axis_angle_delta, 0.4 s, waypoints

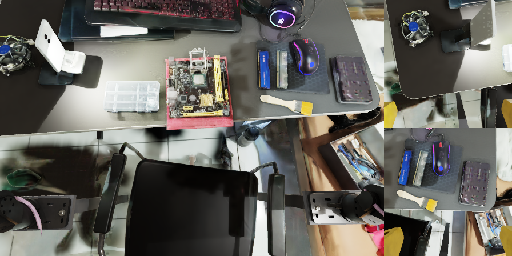R 272 -418 304, 48 6 -88, 11 -99 -1, 86. L 273 428 303, 43 -2 -90, -9 -100 -2, 94. Camera 53 -1 559, 28 -1 -96, -2 -100 1

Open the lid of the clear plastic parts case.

right position: -0.8 5.2 -1.9; rotation: -0.02 -0.06 1.00 13.2; gripper: 6.9
left position: 1.0 -3.7 -1.5; rotation: 0.16 0.12 -0.98 13.2
